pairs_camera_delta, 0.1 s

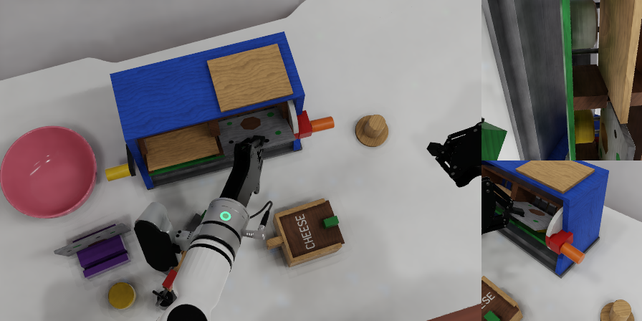R 269 -15 814, -57 -13 81, 54 -81 25, 0. L 26 -26 865, 30 -67 68, -13 -73 -66, 5. Camera 947, 0 -29 -96

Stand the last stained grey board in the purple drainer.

R: position x=+0 y=+0 z=+0 | L: position x=+5 y=+18 z=-21 rotation rx=+0.0 ry=-0.1 rz=+0.0 grip=-5
